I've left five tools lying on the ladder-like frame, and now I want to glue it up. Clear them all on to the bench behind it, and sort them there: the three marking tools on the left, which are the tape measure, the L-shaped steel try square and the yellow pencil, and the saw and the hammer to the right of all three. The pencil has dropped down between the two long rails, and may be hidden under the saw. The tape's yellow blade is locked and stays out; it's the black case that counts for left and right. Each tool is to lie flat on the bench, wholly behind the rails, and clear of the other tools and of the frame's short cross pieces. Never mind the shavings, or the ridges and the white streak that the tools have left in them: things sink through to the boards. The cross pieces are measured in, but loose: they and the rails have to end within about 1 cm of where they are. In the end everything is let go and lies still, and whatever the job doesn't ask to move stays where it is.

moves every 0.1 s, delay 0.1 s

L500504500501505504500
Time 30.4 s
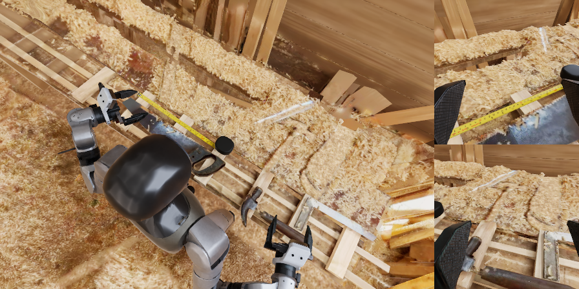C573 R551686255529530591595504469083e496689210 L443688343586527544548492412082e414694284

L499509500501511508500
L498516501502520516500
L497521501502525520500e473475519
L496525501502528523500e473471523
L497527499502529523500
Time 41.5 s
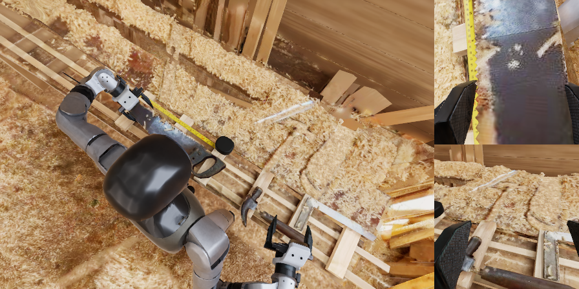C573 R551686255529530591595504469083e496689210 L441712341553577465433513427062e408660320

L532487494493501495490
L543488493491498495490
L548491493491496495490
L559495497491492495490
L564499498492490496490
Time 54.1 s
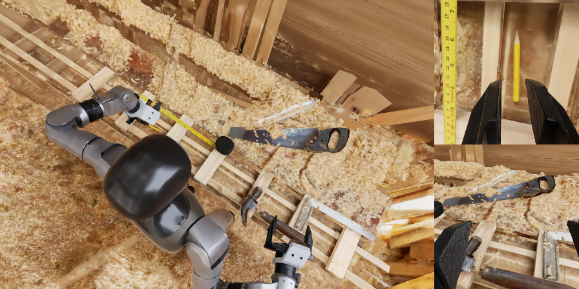C573 R551686255529530591595504469083e496689210 L441727340524597492452505413018e403660313

L499511496
L498511497
L498509497
L499508498
L500508498
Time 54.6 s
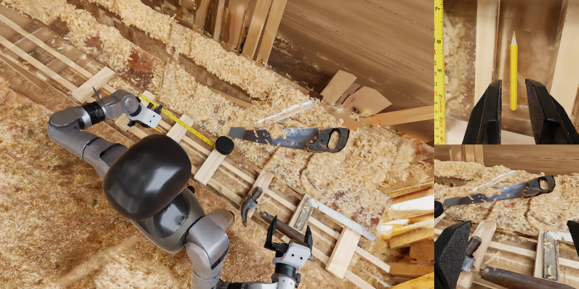C573 R551686255529530591595504469083e496689210 L441731339523597492452505412018e403663313

L501507499
L500507499
L499507499
L500507499
L500507499
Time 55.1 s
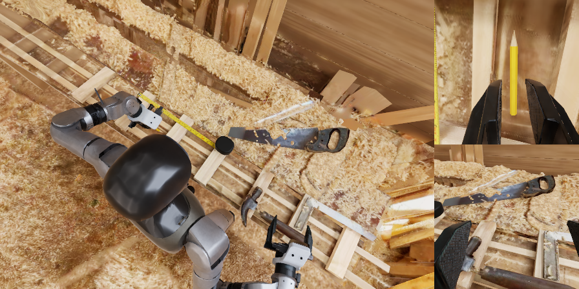C573 R551686255529530591595504469083e496689210 L441733339523597492452505412018e403665313

L500506499
L500506499
L500506499
L501506499
L501507498
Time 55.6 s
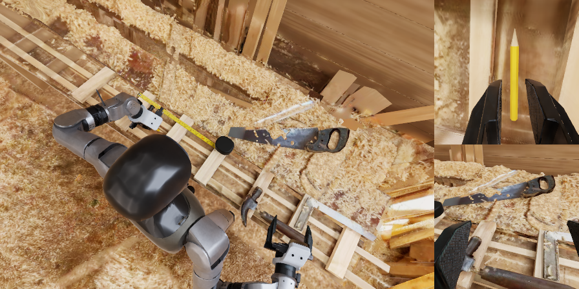C573 R551686255529530591595504469083e496689210 L441735340523597492452505412018e404666313

L501505498
L500503498
hold
hold
hold
L500501499499500499482
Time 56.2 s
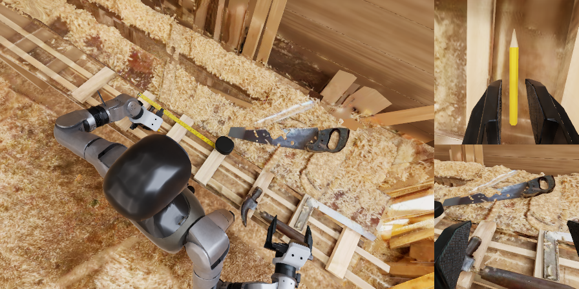C573 R551686255529530591595504469083e496689210 L441737339523597492452505412018e404667313

L500501499499500499482
L500501499499500500493
L501501499500500500495
L501501499500500500495
L501500499500500500495
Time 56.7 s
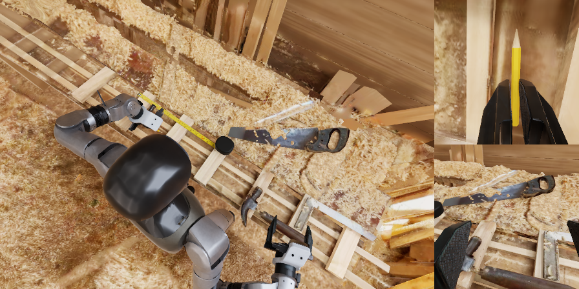C573 R551686255529530591595504469083e496689210 L441737339524597492452505413006e404667313

L500494499
L500488498
L501478499
L504470500
L505471500
